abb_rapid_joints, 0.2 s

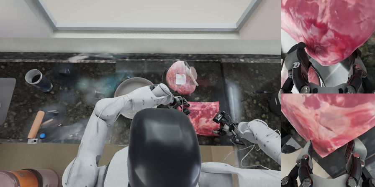R joints -77 22 38 -108 -21 -33 7, 261 -424 59, 23 42 -88, 73 -67 -13, 72. L joints 8 -96 13 -56 84 -38 14, 379 -219 62, -13 -65 -75, -54 68 -50, 88. Camera 68 30 1164, 35 1 -94, 1 -100 -1
T_ROB_R: MoveAbsJ [-77.3,22.1,38.3,-108.4,-21.3,-33.0,7.2], vmax, fine, tool0;
T_ROB_R: g_MoveTo 72.2;
T_ROB_L: MoveAbsJ [7.6,-96.2,13.2,-56.1,83.5,-37.7,14.1], vmax, fine, tool0;
T_ROB_L: g_MoveTo 87.5;

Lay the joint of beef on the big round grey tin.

T_ROB_R: MoveAbsJ [-76.5,21.9,40.5,-110.7,-19.3,-33.9,8.2], vmax, fine, tool0;
T_ROB_R: g_MoveTo 68.9;
T_ROB_L: MoveAbsJ [7.0,-95.2,10.7,-59.2,81.9,-37.3,13.5], vmax, fine, tool0;
T_ROB_L: g_MoveTo 81.6;
